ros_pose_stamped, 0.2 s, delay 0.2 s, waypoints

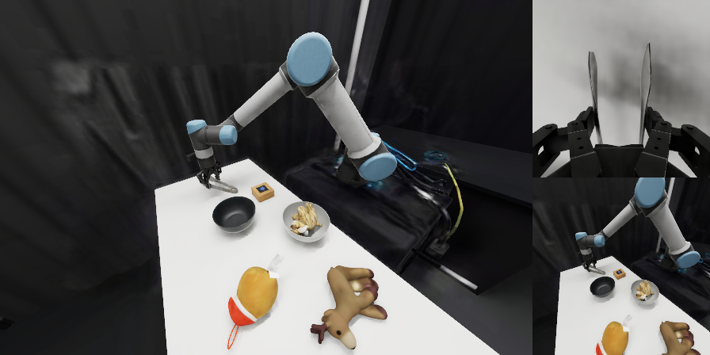R 618 -346 76, 1 0 -100, -88 -48 -1, 54. Camera 698 354 524, -40 -72 -56, -85 52 -6
pose: {position: {x: 0.6181, y: -0.3459, z: 0.0759}, orientation: {x: -0.860, y: 0.510, z: -0.003, w: 0.003}}
gripper: {position: 0.0540}

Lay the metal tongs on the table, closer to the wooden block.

pose: {position: {x: 0.6181, y: -0.3459, z: 0.0559}, orientation: {x: -0.860, y: 0.510, z: -0.001, w: 0.003}}
gripper: {position: 0.0139}
